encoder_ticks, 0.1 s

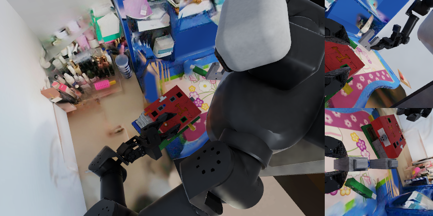R joints -11 -81 114 -89 -41 -69 -10, 103 -298 81, 59 64 -49, 62 -75 -22, 22. L joints -45 53 -91 -79 -6 -68 -20, 188 51 149, -38 -89 -24, -64 44 -63, 47. Camera 111 304 1000, 17 -30 -94, -86 -51 0
1920,1126,3342,1037,1578,1262,1931,22,1539,2649,1015,1154,1974,1280,1819,47

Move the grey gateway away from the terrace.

1879,1176,3326,1055,1576,1257,2036,0,1433,2582,983,1185,2000,1240,1692,47
